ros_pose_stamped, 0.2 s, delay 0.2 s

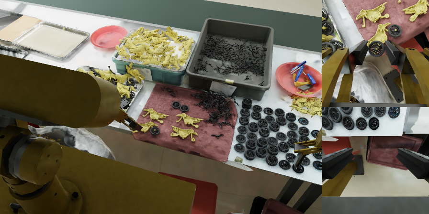R 433 -466 120, 2 0 -100, -1 -100 0, 91. L 484 152 49, 43 -26 -87, -50 -86 1, 38. Camera -142 -165 881, 65 22 -73, 32 -95 0
right_pose: {position: {x: 0.4330, y: -0.4662, z: 0.1203}, orientation: {x: -1.000, y: 0.003, z: -0.009, w: 0.000}}
right_gripper: {position: 0.0910}
left_pose: {position: {x: 0.4841, y: 0.1520, z: 0.0494}, orientation: {x: 0.933, y: -0.252, z: 0.248, w: 0.070}}
left_gripper: {position: 0.0384}

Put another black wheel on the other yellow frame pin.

right_pose: {position: {x: 0.4331, y: -0.4664, z: 0.1204}, orientation: {x: -1.000, y: 0.003, z: -0.009, w: 0.000}}
left_pose: {position: {x: 0.4839, y: 0.1552, z: 0.0403}, orientation: {x: 0.933, y: -0.250, z: 0.249, w: 0.069}}
left_gripper: {position: 0.0323}
